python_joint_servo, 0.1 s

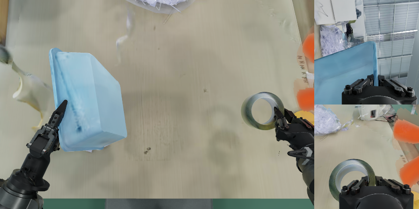R joints 43 -6 -100 134 99 -15 43, 449 -328 177, 73 0 -68, 0 -100 0, 19. L joints 66 -2 15 -127 -150 -27 43, 432 209 311, 90 -41 13, -17 -6 98, 11. Camera 296 3 853, 24 0 -97, 0 -100 -1
right.servo_j([0.747, -0.104, -1.737, 2.332, 1.731, -0.260, 0.744])
right.gripper.move(0.019)
left.servo_j([1.144, -0.031, 0.265, -2.212, -2.616, -0.467, 0.747])
left.gripper.move(0.011)

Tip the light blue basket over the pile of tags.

right.gripper.move(0.000)
left.servo_j([1.144, -0.030, 0.266, -2.214, -2.617, -0.468, 0.748])
left.gripper.move(0.000)
